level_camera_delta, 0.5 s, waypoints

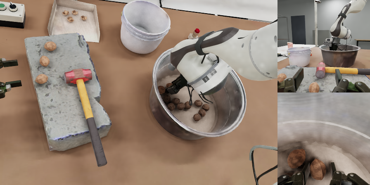R 356 830 571, -20 95 22, 61 -5 79, 47. L -182 653 420, 94 0 35, 35 0 -94, 66. Camera 847, 22 83 52, 97 -25 0

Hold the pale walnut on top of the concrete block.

R499498498501500501457 L500500500500500500499
